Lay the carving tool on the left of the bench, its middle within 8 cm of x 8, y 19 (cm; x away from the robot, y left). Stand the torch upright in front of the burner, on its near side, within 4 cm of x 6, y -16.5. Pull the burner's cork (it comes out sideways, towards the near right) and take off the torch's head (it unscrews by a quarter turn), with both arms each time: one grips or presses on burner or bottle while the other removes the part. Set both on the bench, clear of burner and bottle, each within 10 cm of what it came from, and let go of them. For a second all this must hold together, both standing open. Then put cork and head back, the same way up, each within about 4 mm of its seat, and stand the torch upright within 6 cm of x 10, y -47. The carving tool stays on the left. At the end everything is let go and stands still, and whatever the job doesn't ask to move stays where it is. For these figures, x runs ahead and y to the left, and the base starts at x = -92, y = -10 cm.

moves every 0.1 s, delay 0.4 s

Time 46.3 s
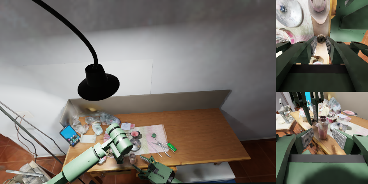C544 R497706317432550553562500579057e622638241 L474712321500600500504500400025e424633266 E500545

L499513499
L499509500
L500506500
L500505500
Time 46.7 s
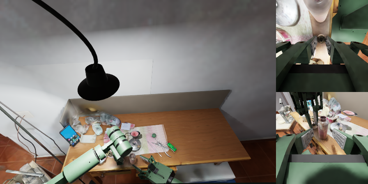C544 R497706317432550553562500579057e622638241 L473718321500600500504500400025e423634265 E500545

L500504500
L500504500
L500502500500499500515
L500501500500499500515
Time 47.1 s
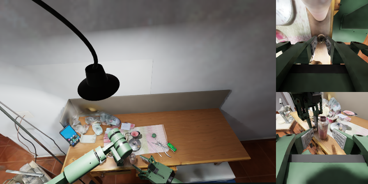C544 R497706317432550553562500579057e622638241 L473721321500600500504500400025e423634265 E500545

L500500500500500500512
hold
hold
hold
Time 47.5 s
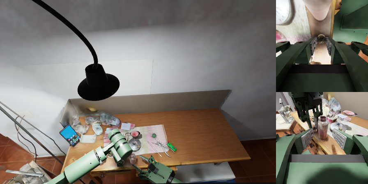C544 R497706317432550553562500579057e622638241 L473722321500600500504500400036e423634265 E500545

hold
R503500503498500498500 L500494500
R506499507496500496500 L500488500
R506498507496500495500 L500487500
R506498508496500494500 L501488500
R507497510495500494500 L501488501
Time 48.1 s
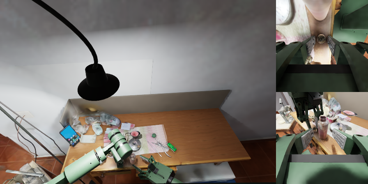C544 R498706317433552553562500579057e623637244 L473721321500600500504500400038e423634265 E500545

R508496511495500494500 L501487501
R506497509496499495500 L501489501
R505498510495499494500 L502491503500499498500
R507498512494500492500 L503492505500498497500
